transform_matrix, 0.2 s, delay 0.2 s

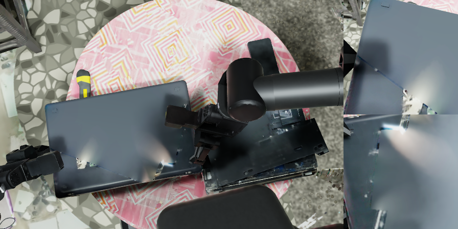R 249 -41 88, -13 31 -94, 93 -30 -23, 96. L 307 368 96, 37 -26 -89, -93 -12 -35, 0. Camera 148 45 1139, 18 -4 -98, -19 -98 0
right matrix: 0.352 0.926 -0.134 0.249 0.902 -0.298 0.312 -0.041 0.249 -0.230 -0.941 0.088; gripper: 0.096
left matrix: 0.011 -0.929 0.370 0.307 -0.958 -0.115 -0.262 0.368 0.286 -0.352 -0.891 0.096; gripper: 0.000

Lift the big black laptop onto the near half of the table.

right matrix: 0.334 0.931 -0.148 0.187 0.894 -0.263 0.364 0.025 0.300 -0.254 -0.920 0.101; gripper: 0.094
left matrix: -0.018 -0.931 0.366 0.244 -0.937 -0.112 -0.332 0.386 0.350 -0.349 -0.870 0.103
